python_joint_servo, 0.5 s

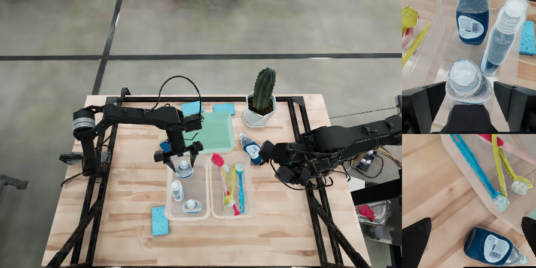R joints 11 62 54 -63 -1 -46, -44 -234 170, -7 34 -94, 54 80 25, 79. L joints 16 112 79 -59 40 -90, -14 86 105, -63 -18 -75, -28 96 0, 63. Camera -255 13 928, 42 1 -91, 0 -100 -1
right.servo_j([0.196, 1.078, 0.946, -1.093, -0.009, -0.811])
right.gripper.move(0.079)
left.servo_j([0.281, 1.959, 1.370, -1.022, 0.705, -1.574])
left.gripper.move(0.063)

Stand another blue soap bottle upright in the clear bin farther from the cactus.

right.servo_j([0.186, 1.069, 0.930, -1.086, 0.004, -0.859])
left.servo_j([0.281, 1.965, 1.372, -1.020, 0.710, -1.573])
left.gripper.move(0.080)
